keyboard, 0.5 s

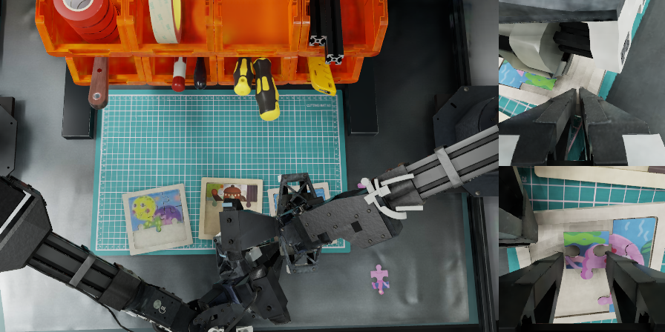R 98 766 50, 0 99 10, -9 -10 99, 28. L 74 771 6, 68 52 52, 44 28 -86, 0. Camera 790, 3 98 19, 100 -3 0

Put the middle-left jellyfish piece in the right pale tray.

R> a4 f3 w4 x4
